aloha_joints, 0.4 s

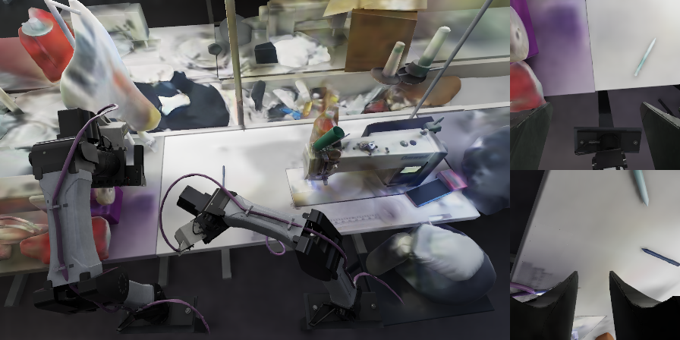R joints 63 118 102 -58 3 -66, 245 98 107, 18 22 -96, 77 58 28, 31. L joints 12 86 110 -86 6 9, 280 326 306, 48 0 -88, 2 -100 1, 87. Camera -89 -13 901, 56 -1 -83, -2 -100 -1
[0.207, 1.499, 1.927, -1.505, 0.103, 0.160, 1.00, 1.091, 2.055, 1.781, -1.013, 0.058, -1.143, 0.35]

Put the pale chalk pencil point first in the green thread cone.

[0.207, 1.499, 1.927, -1.505, 0.103, 0.160, 1.00, 1.150, 2.257, 2.035, -1.095, 0.026, -1.334, 0.34]
